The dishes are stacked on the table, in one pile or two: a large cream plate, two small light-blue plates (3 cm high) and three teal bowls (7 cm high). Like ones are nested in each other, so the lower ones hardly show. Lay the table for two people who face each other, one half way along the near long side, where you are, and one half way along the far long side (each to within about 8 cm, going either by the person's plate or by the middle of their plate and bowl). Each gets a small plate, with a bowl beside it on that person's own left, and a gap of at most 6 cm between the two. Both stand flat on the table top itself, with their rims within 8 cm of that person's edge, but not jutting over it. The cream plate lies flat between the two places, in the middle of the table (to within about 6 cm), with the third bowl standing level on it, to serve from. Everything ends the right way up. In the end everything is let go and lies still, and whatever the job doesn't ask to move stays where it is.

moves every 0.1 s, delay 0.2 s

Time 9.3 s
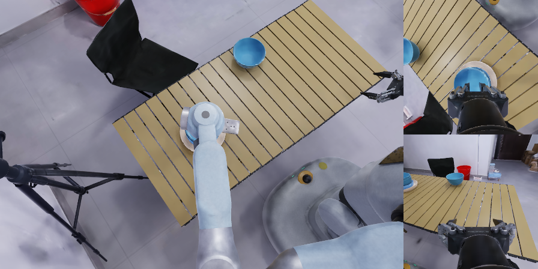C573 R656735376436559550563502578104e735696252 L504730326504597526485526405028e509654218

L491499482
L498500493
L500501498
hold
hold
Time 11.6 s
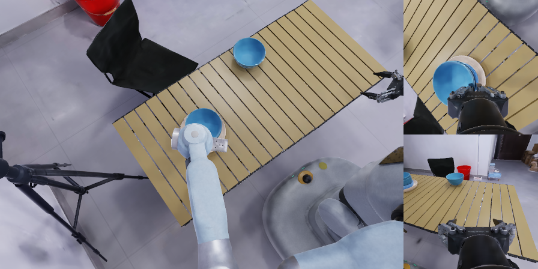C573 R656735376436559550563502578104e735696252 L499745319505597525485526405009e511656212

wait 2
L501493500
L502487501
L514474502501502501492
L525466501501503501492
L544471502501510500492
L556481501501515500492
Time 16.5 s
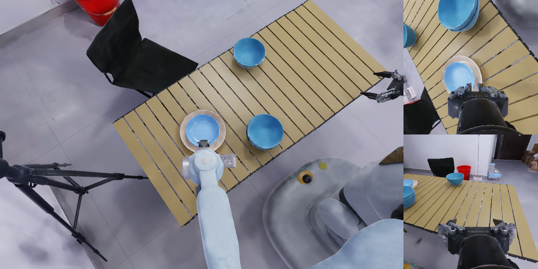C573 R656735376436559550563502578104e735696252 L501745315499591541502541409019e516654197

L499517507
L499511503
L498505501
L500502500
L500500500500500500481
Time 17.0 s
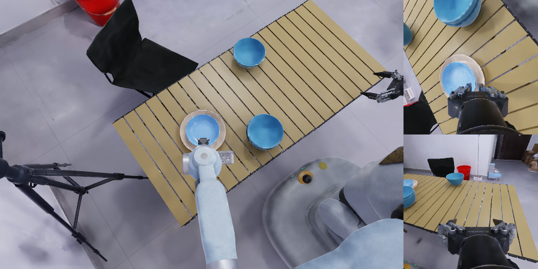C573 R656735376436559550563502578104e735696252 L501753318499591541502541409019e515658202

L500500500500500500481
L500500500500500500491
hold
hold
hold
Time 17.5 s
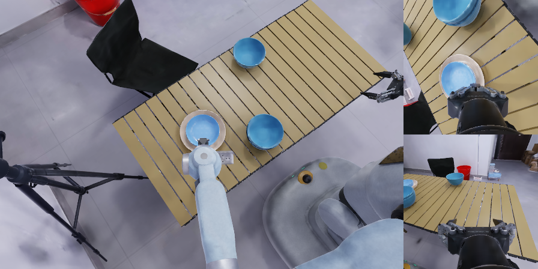C573 R656735376436559550563502578104e735696252 L501753318499591541502541409002e514658202

L500493500
L500486501
L502475513
L505468524
L511477547
L514491562
L516501569
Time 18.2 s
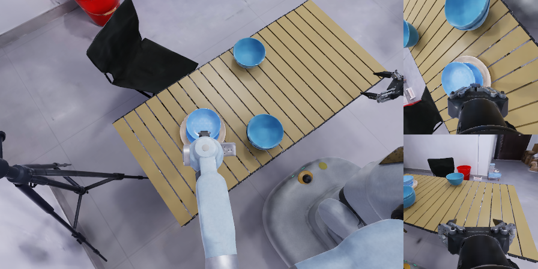C573 R656735376436559550563502578104e735696252 L502744325499592540502540408002e513659207

L513503569e497529565
L513505567e503528565
L514507565
L510510556
L507512548
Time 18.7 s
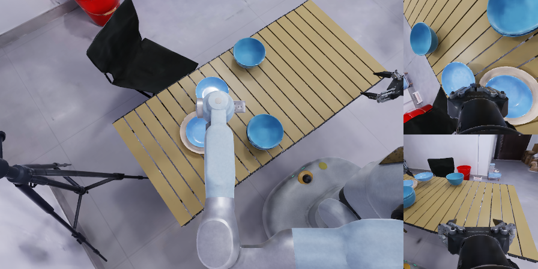C573 R656735376436559550563502578104e735696252 L511745359500591540501540409002e511671237

L503518533
L502521522
L499518508
L500513502
L498506500500500500517e503507501
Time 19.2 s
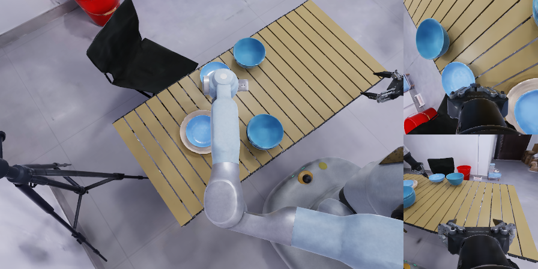C573 R656735376436559550563502578104e735696252 L515753378499591541502541409002e515676257

L500502500500500500517e502506500
L500500500500500499513
hold
hold
hold
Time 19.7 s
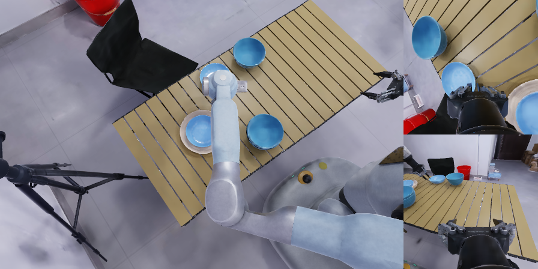C573 R656735376436559550563502578104e735696252 L515755379499591540502540409017e516678258

hold
L501493496
L501485493
L497474480
L495466469
L488476451501502501500
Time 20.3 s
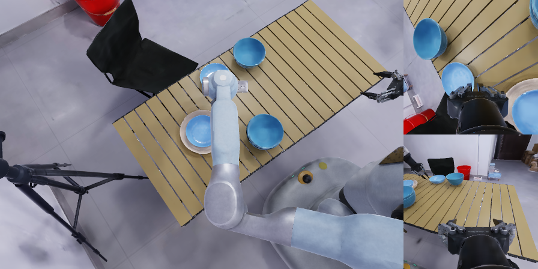C573 R656735376436559550563502578104e735696252 L515752376500592540502540408017e515676254

L487488440501504501500
L484501431499503500500
L486503433500503500500e503492435
L485504432500503500500e508489435
L485505432500503500500
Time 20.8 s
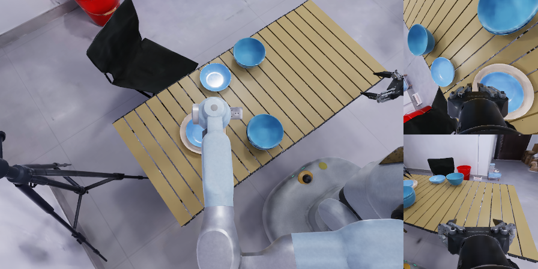C573 R656735376436559550563502578104e735696252 L508744347501592540499540408017e511669227

L487504441500503500500
L489504449
L494503467
L496502478
L500501491
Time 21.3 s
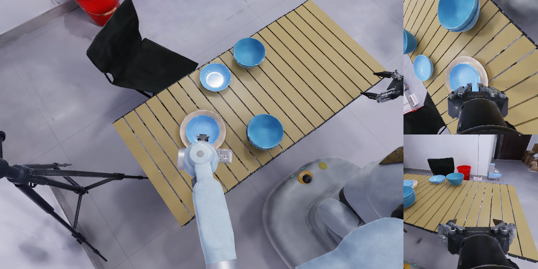C573 R656735376436559550563502578104e735696252 L500746318503591541495541409017e515660201

L499501496
hold
hold
L500507502
L499512506
L498519508
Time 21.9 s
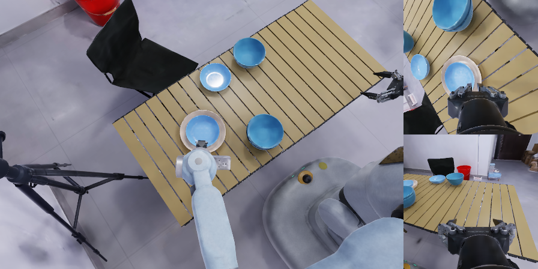C573 R656735376436559550563502578104e735696252 L500747315503591541495541409017e517658198

L498521509
L499517506
L499511504
L498505502500500501482
L499502500500500500482
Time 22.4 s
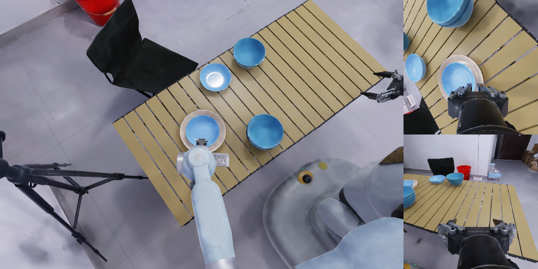C573 R656735376436559550563502578104e735696252 L500755318503591540494541409017e515662202

L499500500500500500491
hold
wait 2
L500493500
L500486500
L503468502
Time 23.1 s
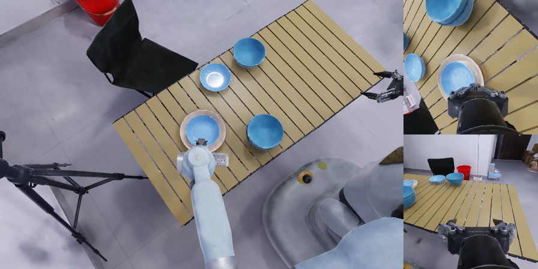C573 R656735376436559550563502578104e735696252 L500755318503592540494540409003e515663202

L506455503500501500498
L520445508501503501498
L533443511502503501498
L552459515502505501498
L561476517501506501498e497512512
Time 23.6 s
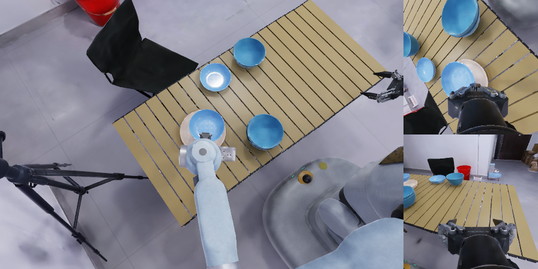C573 R656735376436559550563502578104e735696252 L505737319504592539493539408003e515660201

L570491517500507500498e496520519
L570497518501506499498
L571499516501507499498
L570499515500507500498
L570499516500507500498
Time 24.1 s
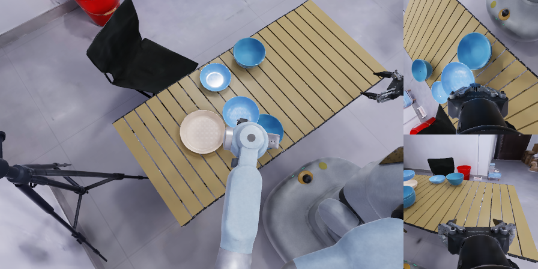C573 R656735376436559550563502578104e735696252 L536729327507592540486540409003e514665210

L570498516501507500498
L568501515501506500498
L569504515501506500498
L561520513500506500498
L552535511500506500498e509515539
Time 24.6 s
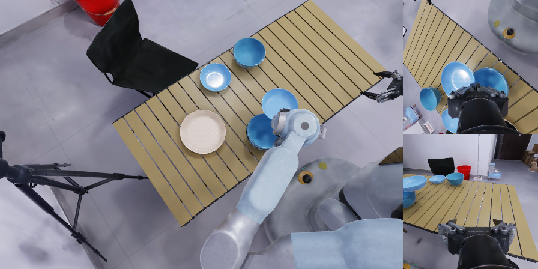C573 R656735376436559550563502578104e735696252 L571729336510592539477540411003e513677232

L534545505499504499498e508513520
L518547502499503500498
L507541500
L505534498
L501522499
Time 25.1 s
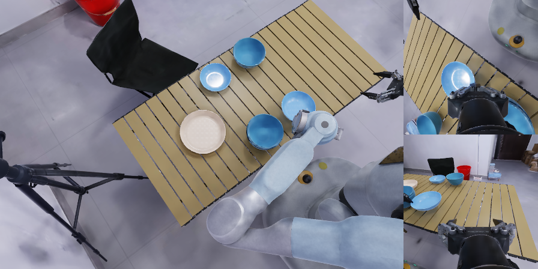C573 R656735376436559550563502578104e735696252 L590747340513591539471541414002e517685246

L501515498
L500506500500500500516
L500502500500500500516
L500500500500500500513
hold
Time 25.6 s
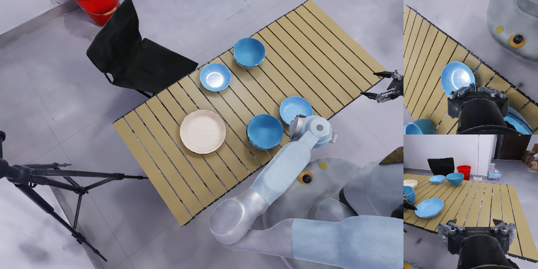C573 R656735376436559550563502578104e735696252 L591756340513591538471540413014e519689245

hold
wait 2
L500491500
L500483500
L499461502
L498444501
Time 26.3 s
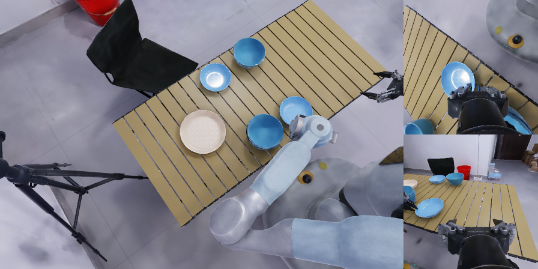C573 R656735376436559550563502578104e735696252 L590754339513592538471540413018e518687245

L490433501503498500500
L484432498503496500500
L470451492502496501500
L460469489502497501500e485468462
L447496482501496500500e489472439
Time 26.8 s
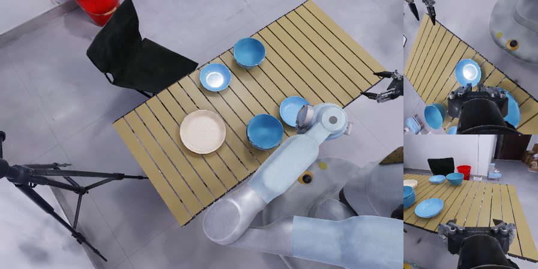C573 R656735376436559550563502578104e735696252 L586727338512591538474540412018e514678244

L438512481502495501500
L436522475500493500500
L436522475500493499500
L435522475500494500500
L434523475500493500500
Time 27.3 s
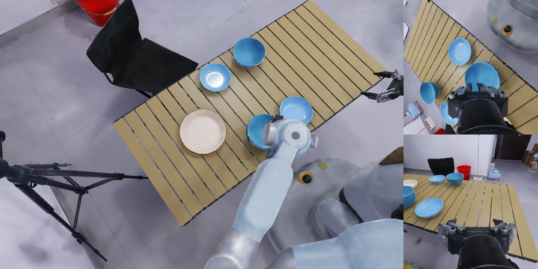C573 R656735376436559550563502578104e735696252 L557728328509590542480543412018e512665216

L435523475500493500500
L434523474500494500500
L435523474500494500500
L434524474500494500500
L442521477500495500500
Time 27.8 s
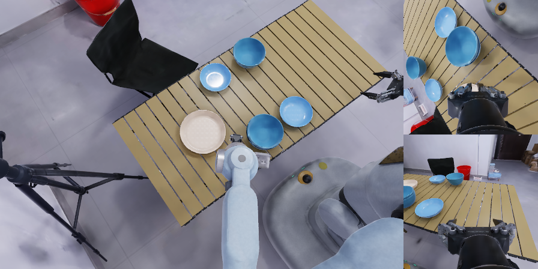C573 R656735376436559550563502578104e735696252 L525739317506589545488545411018e518655195

L448518479499496500500e504501493
L465512486e502504497
L477507491
L491503497
L496501499
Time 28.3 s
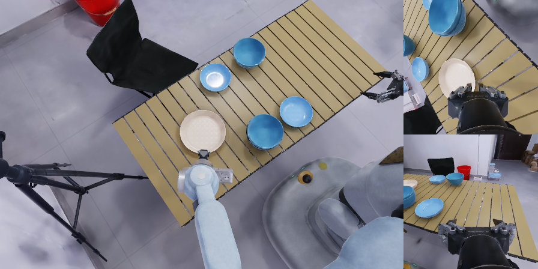C573 R656735376436559550563502578104e735696252 L501747308504589545493545411018e520653190

hold
hold
L499506505
L499512509
L499519511
L499523511
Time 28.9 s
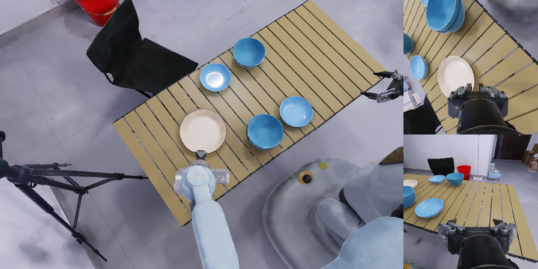C573 R656735376436559550563502578104e735696252 L499749309503589545493545411018e519654191

L500518508
L500512504
L498505501500499500482
L500502500500499500482
L500500500500500500491
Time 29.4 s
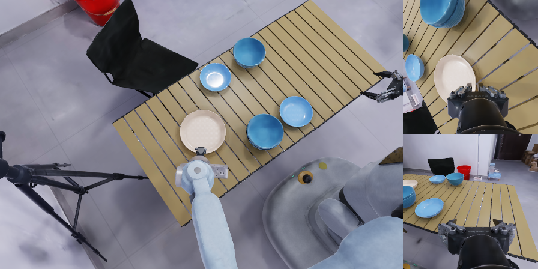C573 R656735376436559550563502578104e735696252 L499757313503589545493545411013e518660196

hold
hold
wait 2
L501494500
L502487501
L510474510
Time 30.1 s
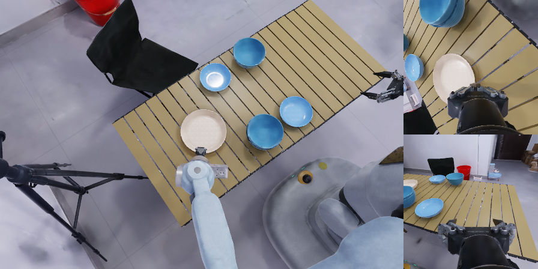C573 R656735376436559550563502578104e735696252 L499757313503589545494545411002e518660196

L518464518501501500499
L532461530502506500499
L540464538501510500499
L545467545502513500499
L543469546502514500499
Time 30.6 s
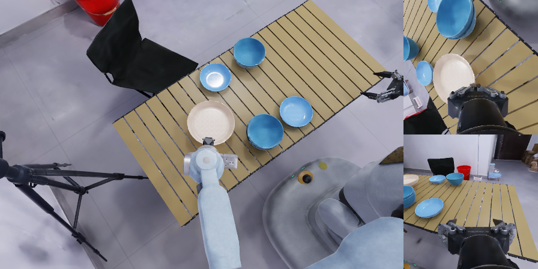C573 R656735376436559550563502578104e735696252 L508744320505590543490544411002e517661199

L543471545501515500499e493529546
L542471546501515500499e495527551
L539482545502513500499
L537493542502512500499
L529519532500512500499
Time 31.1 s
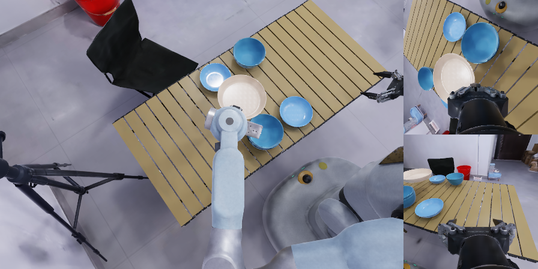C573 R656735376436559550563502578104e735696252 L531731342516590541467544417002e513673221

L521538526500511500499
L510549515499507499499
L505549508499506499499
L500541503499503500499
L501533501499501499499
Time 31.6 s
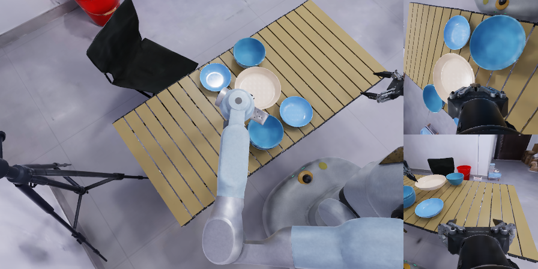C573 R656735376436559550563502578104e735696252 L543744356524589539452545425002e515682237

L501521500
L500514499
L501506500500501500519
L501502500500501500519
L501500501500500500514
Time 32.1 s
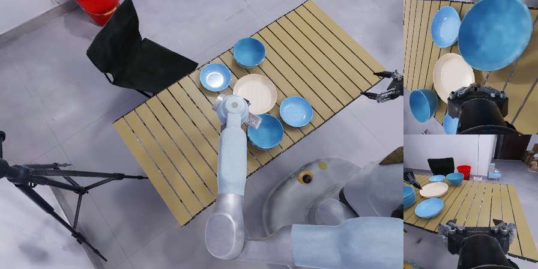C573 R656735376436559550563502578104e735696252 L543757357525589537451545426004e517686238

hold
Le498496500
Le498496500
hold
hold
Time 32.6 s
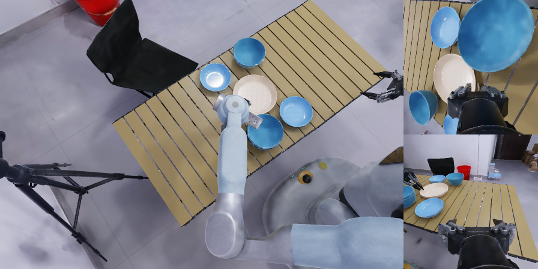C573 R656735376436559550563502578104e735696252 L543757357525589537450545426019e517685239

hold
L497493496
L496485494
L491467486500501501500
L490453479499502502500
L491449467497503504500
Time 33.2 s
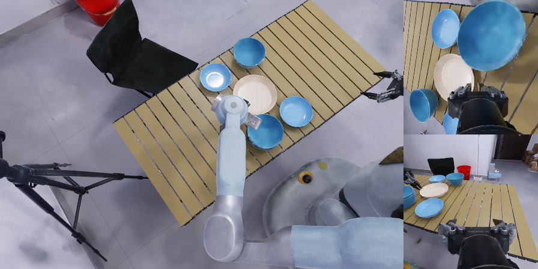C573 R656735376436559550563502578104e735696252 L542753354526590536451544425019e516683236

L499452457496504505500
L510470447495504505500
L520485442495505505500
L524497446495505504505e501478464
L523502454496504503505e502479468
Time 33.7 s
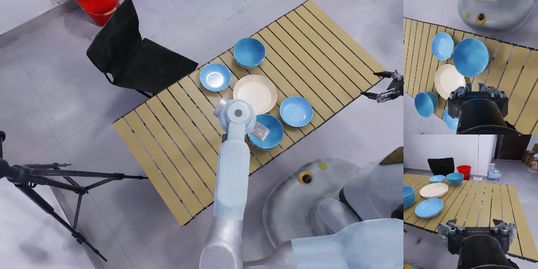C573 R656735376436559550563502578104e735696252 L540733332521594528445535424019e512670223

L516502469498503501500
L511501481
L506501491
L504501497
L502500499
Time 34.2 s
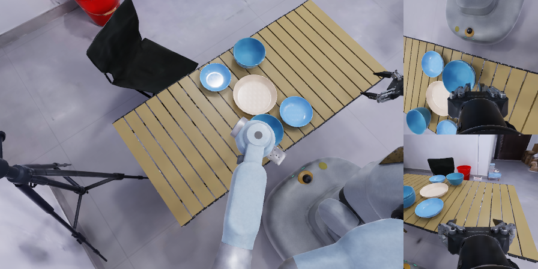C573 R656735376436559550563502578104e735696252 L547733315519596523440529425024e513663210

hold
hold
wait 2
L501507501
L501513503
L503520504
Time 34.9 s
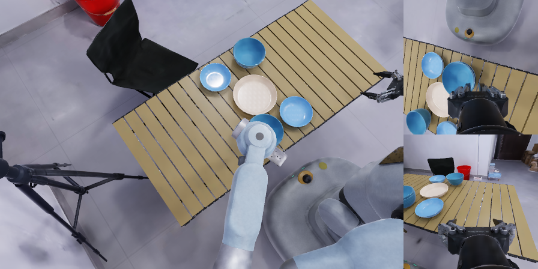C573 R656735376436559550563502578104e735696252 L548734314519596523440530426024e513663210

L504523505
L504518503
L503511502
L500505501500500501476
L500502500500500501476e498494503
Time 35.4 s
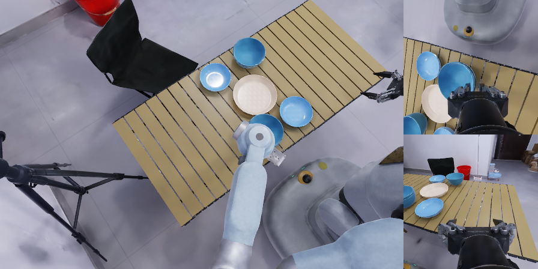C573 R656735376436559550563502578104e735696252 L550742316519596523440529426024e513666212

L500500501500500500487e498494502
hold
hold
hold
hold
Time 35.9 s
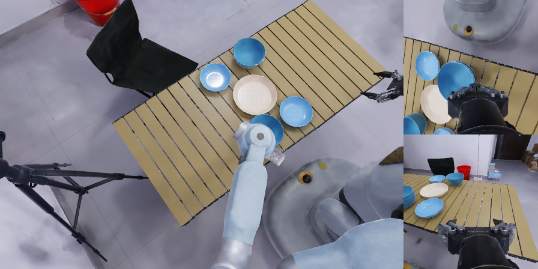C573 R656735376436559550563502578104e735696252 L550743316518596523440529426003e512665212

hold
L500493500
L501487500
L499470506
L499457511
L497458531502499501498
L496467545501498501498
L494482559501497500498e492497559
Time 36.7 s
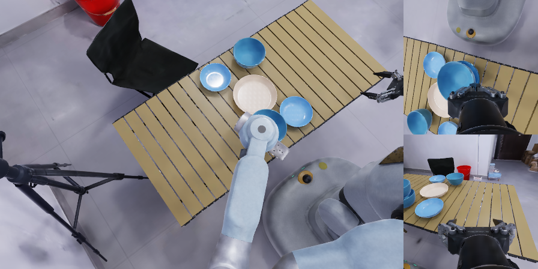C573 R656735376436559550563502578104e735696252 L550731319519596522440528425003e511663217

L492493569501496500498e496495563
L491510565500495500498
L491521562500495501498
L493534542499496500498
L497541527e505505523
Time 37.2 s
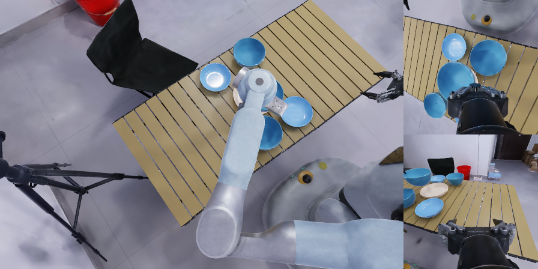C573 R656735376436559550563502578104e735696252 L548727350517596524444529422003e510664244

L497540511e503502511
L497533504
L498522502
L501515500
L500506501500499500522
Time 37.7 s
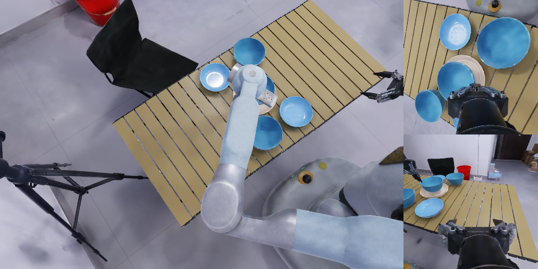C573 R656735376436559550563502578104e735696252 L546744360517596524446529421003e512668255

L500502500500499500522
L500501500500500500516e498493500
Le498493500
L498500499
hold
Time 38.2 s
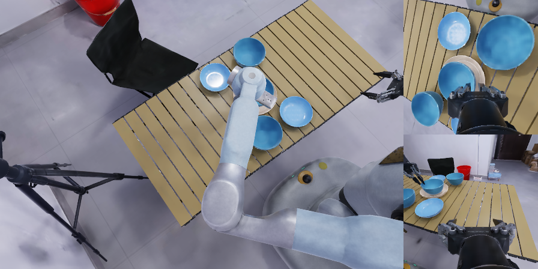C573 R656735376436559550563502578104e735696252 L547746361517596524447529421023e512668255

hold
hold
hold
hold
hold
hold
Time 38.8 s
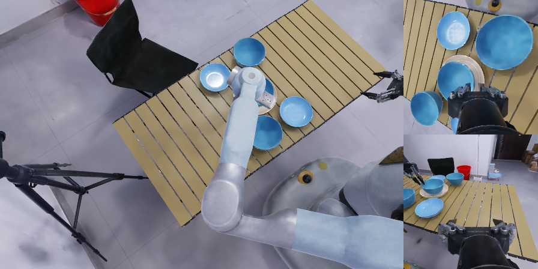C573 R656735376436559550563502578104e735696252 L546747360517596524447529420023e512667254

hold
L499493498
L498485496
L494473488501498500500
L491465479502497500500
L487472460503494499500
L487482445505490499500
L488492435505487498500
